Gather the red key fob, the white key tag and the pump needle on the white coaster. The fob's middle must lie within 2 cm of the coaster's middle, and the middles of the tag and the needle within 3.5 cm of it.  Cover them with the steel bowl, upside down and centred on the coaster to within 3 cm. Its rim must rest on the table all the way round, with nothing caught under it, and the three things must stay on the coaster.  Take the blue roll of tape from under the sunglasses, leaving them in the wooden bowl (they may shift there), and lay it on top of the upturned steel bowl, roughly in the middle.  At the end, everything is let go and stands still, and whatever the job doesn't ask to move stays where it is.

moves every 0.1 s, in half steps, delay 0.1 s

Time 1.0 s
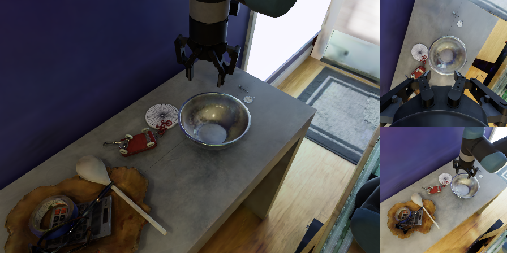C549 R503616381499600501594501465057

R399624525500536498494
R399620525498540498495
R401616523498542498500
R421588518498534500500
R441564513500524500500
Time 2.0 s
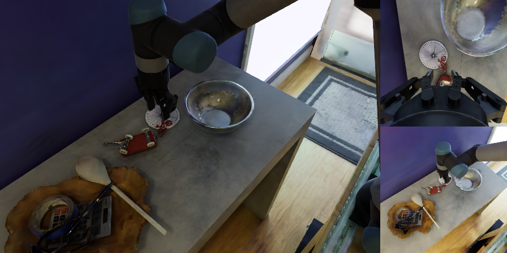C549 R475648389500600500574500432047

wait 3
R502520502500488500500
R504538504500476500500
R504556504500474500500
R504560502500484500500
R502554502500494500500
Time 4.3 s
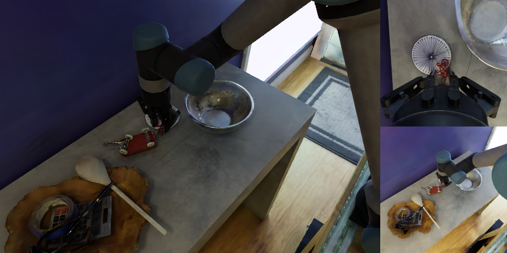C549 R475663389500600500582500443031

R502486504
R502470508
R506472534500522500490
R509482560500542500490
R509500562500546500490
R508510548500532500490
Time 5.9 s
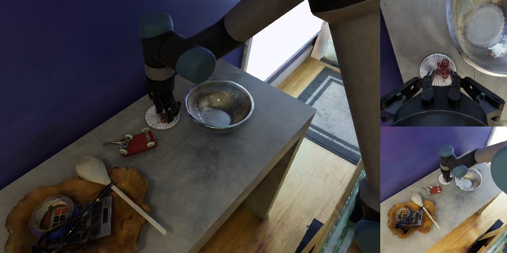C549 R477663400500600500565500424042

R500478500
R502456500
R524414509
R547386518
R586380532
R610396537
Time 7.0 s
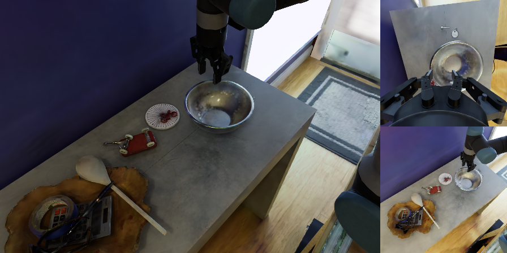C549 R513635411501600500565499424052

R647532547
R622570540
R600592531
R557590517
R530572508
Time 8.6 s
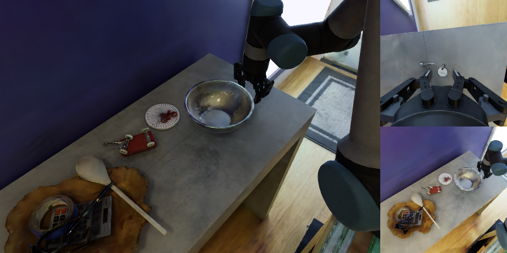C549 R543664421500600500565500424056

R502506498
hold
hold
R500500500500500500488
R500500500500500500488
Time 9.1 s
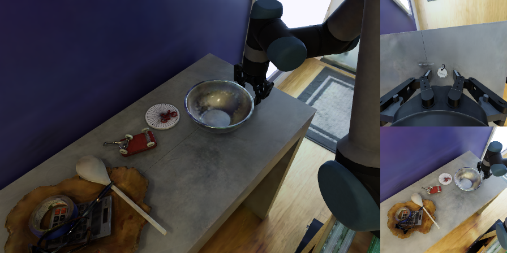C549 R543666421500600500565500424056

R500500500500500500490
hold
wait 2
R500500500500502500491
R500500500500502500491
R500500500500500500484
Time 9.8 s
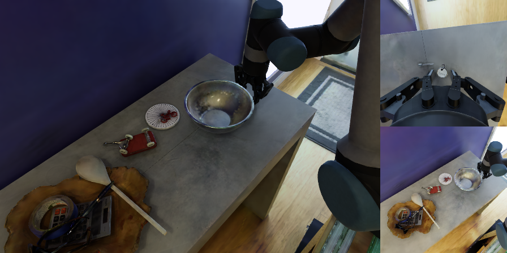C549 R543666421500600500565500424039

R500500500500500500492
R500500500500500500493
R500496500
R500498500
hold
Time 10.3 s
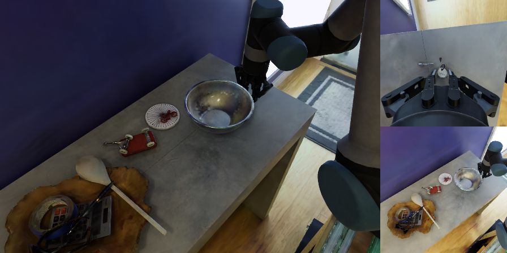C549 R543665421500600500565500424028

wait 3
R498478502500500500472
R498458500500500500472
R490414498502504500472
R482386497502508500490
R449368489502520500490
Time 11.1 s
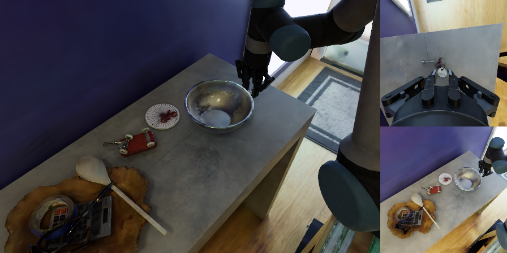C549 R543659420500600499564499423028

R425374482500528500490
R390406469500536500490
R372434464502536500490
R356474457502534500490
R354496457500532500490
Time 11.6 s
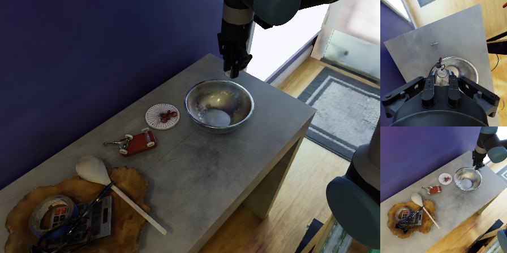C549 R525634415500600500546500411028

R354526457500532500490
R356538457500532500490
R360554457500532500490
R364560457500532500490
R374574460500534500490
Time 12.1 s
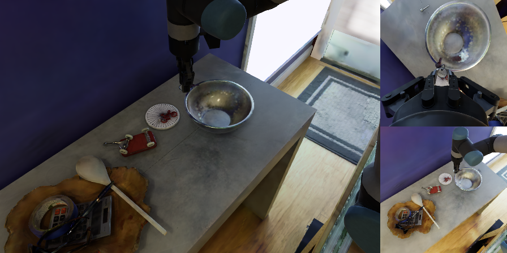C549 R490640405500600500518500402028

R382580464500536498490
R419572476500530498490
R447558483500524500490
R480532493500512500490
R488514497
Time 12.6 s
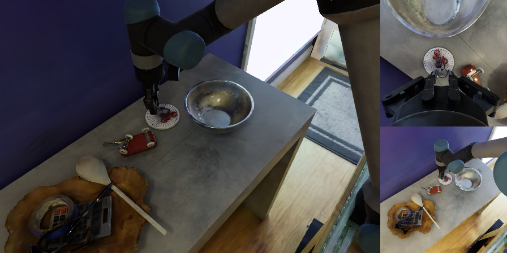C549 R470655399500600500495500400028

R496502498
R496502498
R498502498
R498504498
hold
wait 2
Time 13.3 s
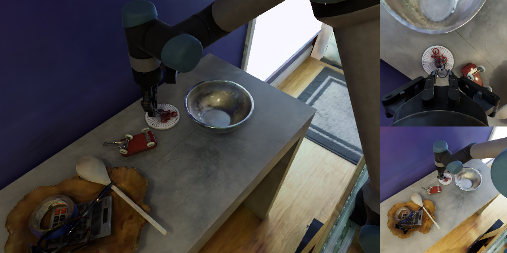C549 R469656399500600500493500400028

hold
R498512500
R498526502
R498532502
R500530500
R502522500
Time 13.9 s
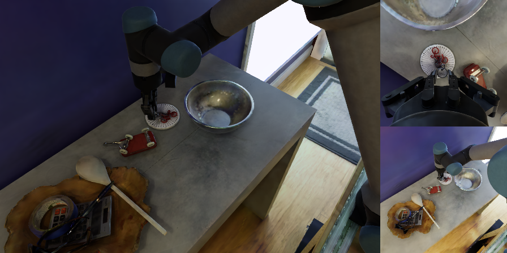C549 R469660399500600500494500400028

R502518498
R502510498500500500514
R504506498500500500510
R504504500500500500510
R504502500
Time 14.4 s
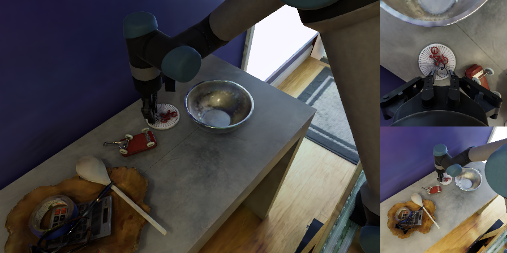C549 R469662399500600500494500400037

hold
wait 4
R502476502
R504454502
R531414516500514500500
R556390531500526500500
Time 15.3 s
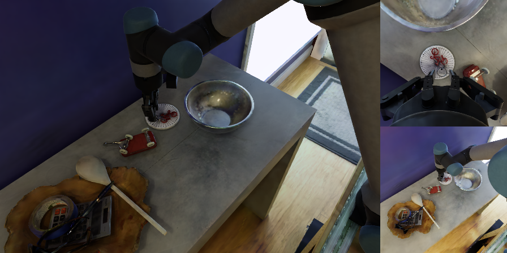C549 R469660399500600500494500400038

R595392553500536500500
R615414562500536502500
R636446571500536502500
R638462573500534500500
R642484575500534500495
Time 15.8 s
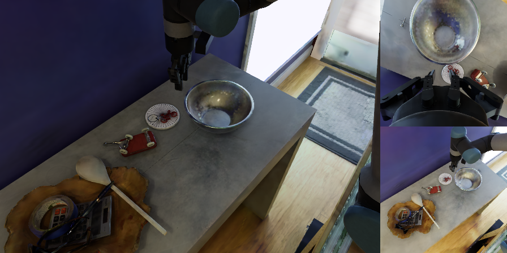C549 R490640410500600500470500405038

R642494575500532500495
R642512573500534500495
R640524573500534500500
R628550568502540500500
R617570562502542500500
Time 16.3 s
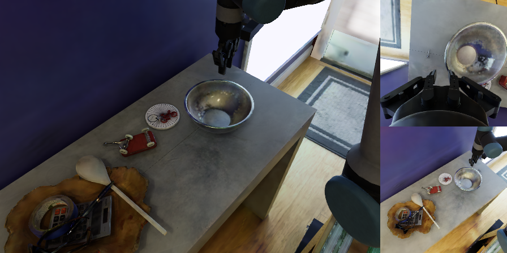C549 R526641428500600500443500418032

R576576538500532500500
R543568520498520500500
R510540503500508500500
R504518502
hold
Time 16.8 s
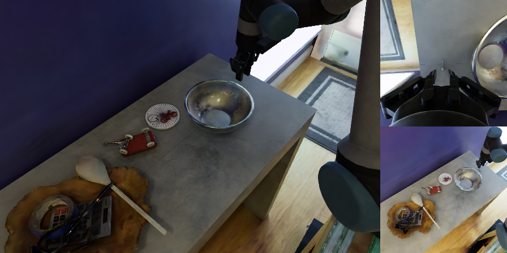C549 R539654435500600500429500430032

hold
hold
R496492502498492500500
R494484506498486500500
R485486515500452500500
R475494521502422502500
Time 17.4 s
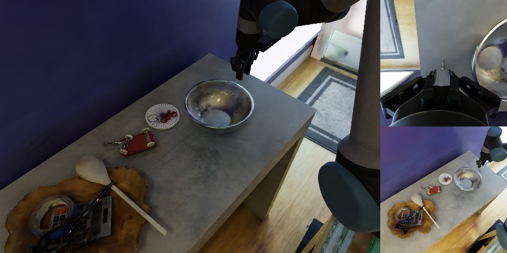C549 R539653436501600499434500425032

R465502528500396502500
R462504532500392500500
R458506536500390500500
R458508534500390500500
R462508532500394500500
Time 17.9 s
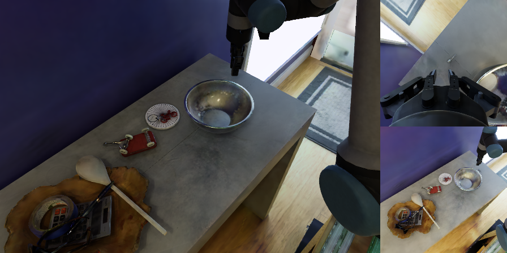C549 R533653442500600500498500400032

R465506526500396500500
R475504519500420500500
R481502513500442500500
R488502507500474500500
R492500502500490500500
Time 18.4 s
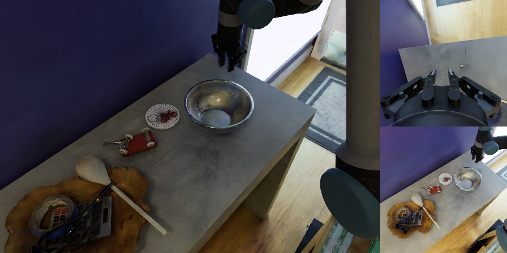C549 R526654447500600500566500425032

hold
hold
hold
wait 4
R496492498500506500500
R492484496500514500500
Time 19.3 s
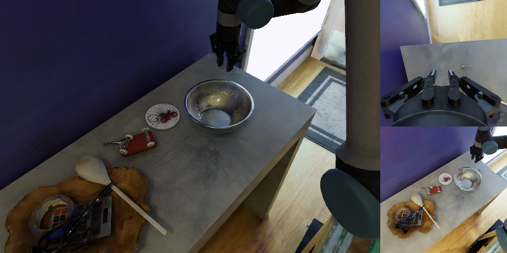C549 R525654448500600500567500426032

R482486491500550500500
R473492487500582500500
R465500482500606500500
R459502478500608500500
R455506474500610500500
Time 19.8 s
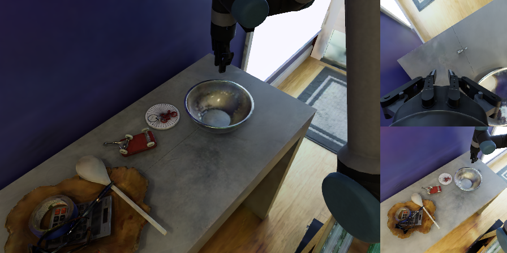C549 R520653445500600500521499402032

R455506474502612500500
R461506478502608500500
R465504482500604500500
R473504485500580500500
R481502489500558500500
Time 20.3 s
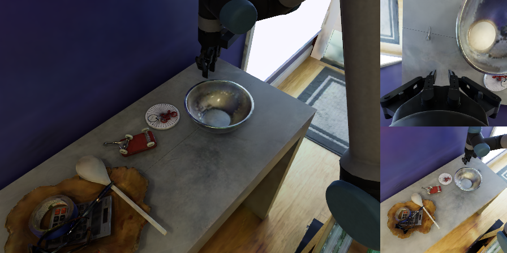C549 R511654439500600500440500420032

R492502494500526500500
R498502498500510500500
hold
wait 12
R516494499
R532490496
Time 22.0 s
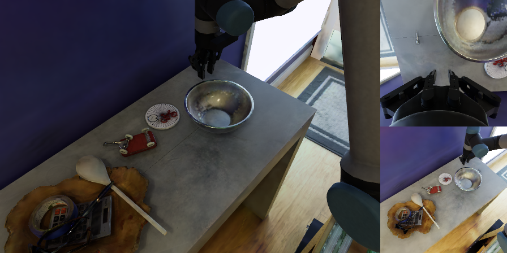C549 R510655438501600500426500432032

R572492492
R600496491
R620504492
R618508492
R592506495
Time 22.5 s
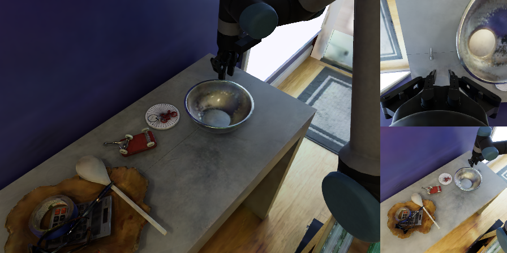C549 R526655436501600499427500432032

R566500497
R530496503
R514494503
R502494504
R502494504
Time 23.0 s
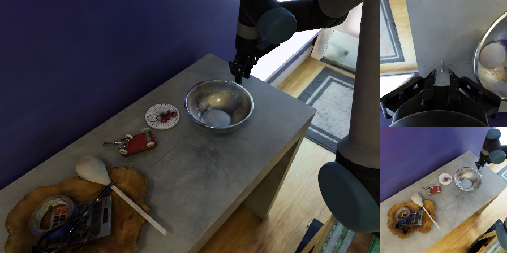C549 R539657435501600499427500432032

R502494504
R502494504
R500494504
R500496502
hold
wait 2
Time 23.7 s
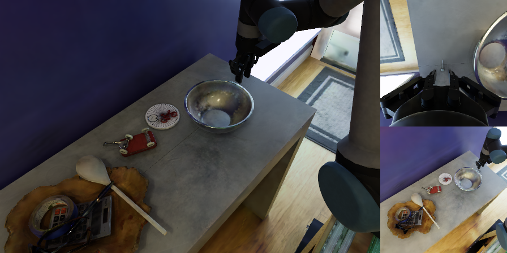C549 R539656435501600500426500432032

hold
R500516502500496502500
R500534502500492502500
R500544500500494500500
R500542498
R500534496
R498528496
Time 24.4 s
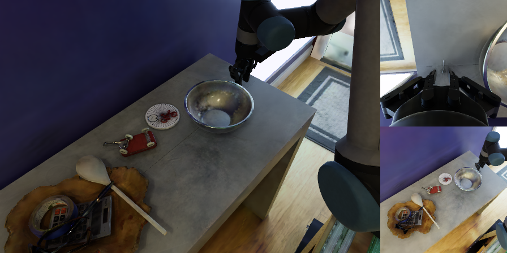C549 R539662436500600501428500430032

R500518494
R500512494
R498506496498500500468
R498506496498500500468
R498506496498500500470
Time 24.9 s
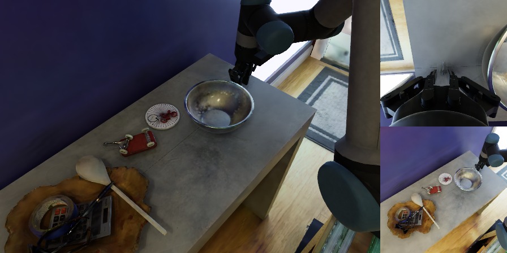C549 R539664436500600500428500430022

R500504496500500500486
R500504498500500500494
R500504498500500500494
R500504498498500500494
R500504496
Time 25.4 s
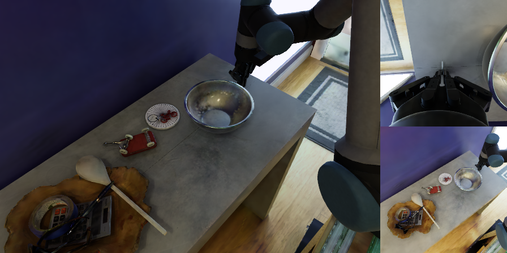C549 R539664436500600501428500430006

R500504496
R500504496
R500504496
R498482496
R498462496
R473422489500492500494
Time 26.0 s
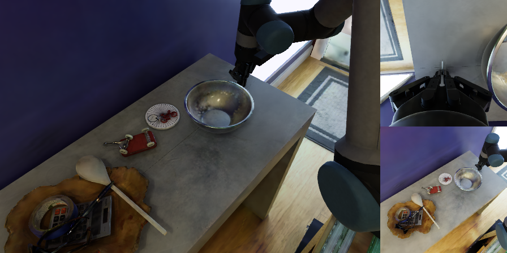C549 R539663435500600500428500430006

R451396482500486500494
R410396468502478500494
R388414460502476500494
R363446451502476500494
R357462449500478500494
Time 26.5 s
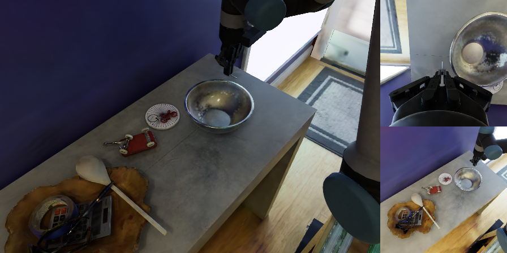C549 R523644429500600500438500422006

R353484447500480500494
R355496447500480500494
R357516445500478500494
R357526445500478500494
R367548451500476500494
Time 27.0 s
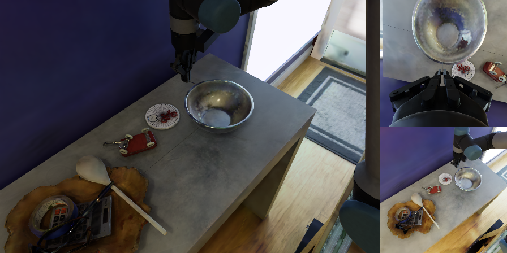C549 R494642418500600500450500413006

R378560454500474500494
R420564470500480500494
R453556482500486500494
R484532495
R490514497
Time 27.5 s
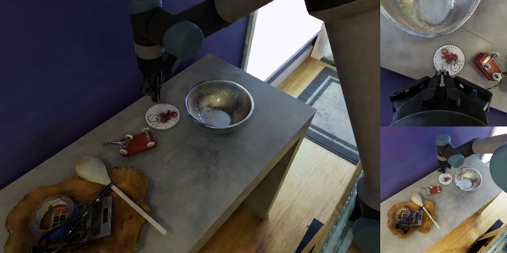C549 R471655409501600500466500406006

R496500500
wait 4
R500518500
R500536500
R500540498
R500530498
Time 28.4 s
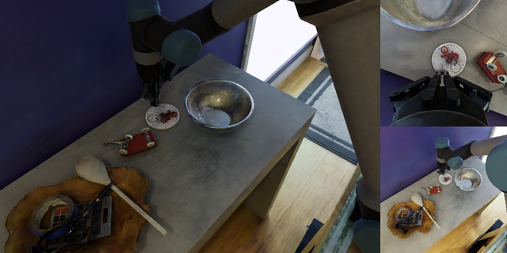C549 R470660409500600500466500406006

R502516498500500500514
R502508498500500500511
R504504498500500500511
R504502498
R504502498
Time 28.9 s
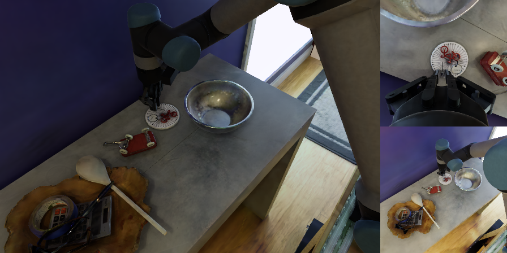C549 R470662409500600500467500406017

hold
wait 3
R506482496
R509464490502502500500
R534434464512518493507
R555418443519532487507
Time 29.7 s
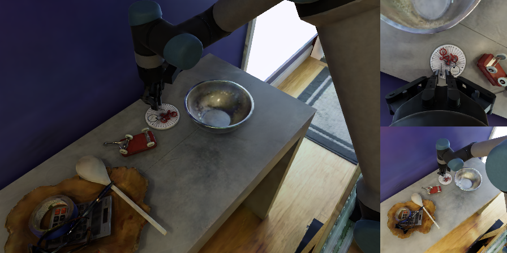C549 R471659407501600501465501406018

R576408422525542483520
R580412416525540485514
R586424410527540485519
R584434410527540485508
R567462431523534485506
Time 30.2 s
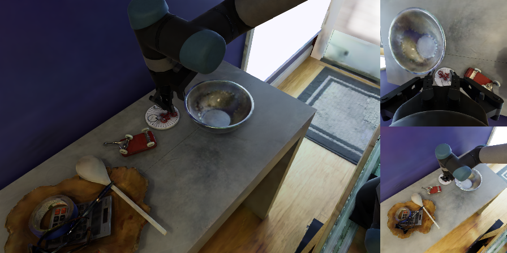C549 R489641390516597517440524423042

R548482450517528489500
R523496475510514494500
R507496488504506498500
R498496498
R498496500
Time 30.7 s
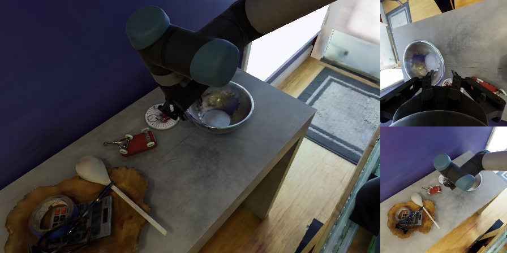C549 R497638381526594523431535436045

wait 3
R502512504
R504528510
R509546514
R513554515
R517554513
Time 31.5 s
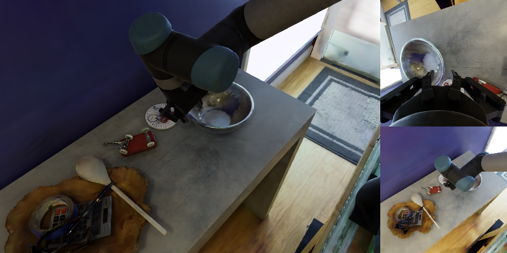C549 R498643383525594524431535436045

R517550513
R514538509
R512532507
R508518506
R506512504
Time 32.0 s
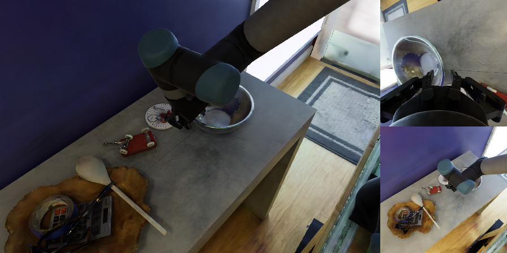C549 R500651385525594524431535436045

R504506502500500500460
R504506502500502500460
R504504502500502500460
R504504502498502500473
R502502500500500500489
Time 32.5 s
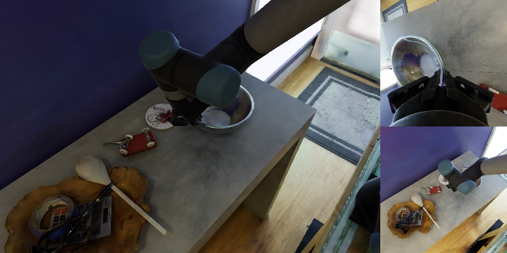C549 R500652385525594524431535437008

hold
hold
hold
hold
R500482500498500500496
R500462500496500502496
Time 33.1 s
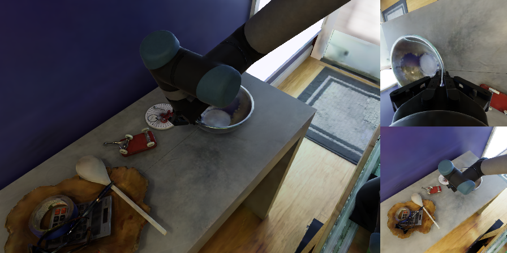C549 R500652385525594524431535437005

R494426506483504519496
R489404511472510535496
R477396523459522554496
R469402530455530560496
R466414538455532568496
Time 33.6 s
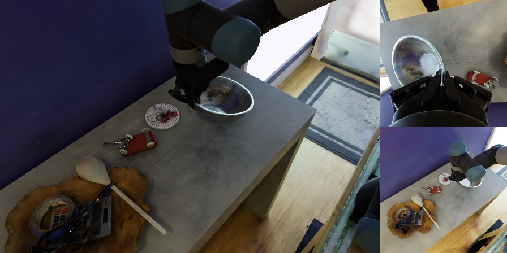C549 R498636387504600502421504439005

R466420538457530570496
R466432540460524574496
R466440540462520576496
R468446540464516578496
R468450540466514578496
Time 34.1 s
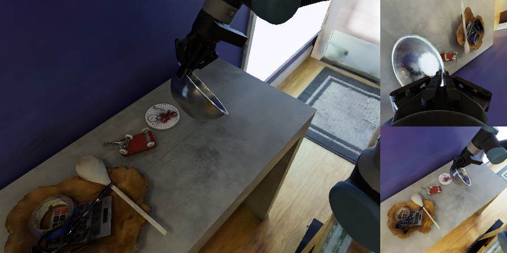C549 R490620395447581474427441465005

R470458540468518580496
R470464538472524579496
R472482539474524579496
R472494539476522581496
R476528537478514579496
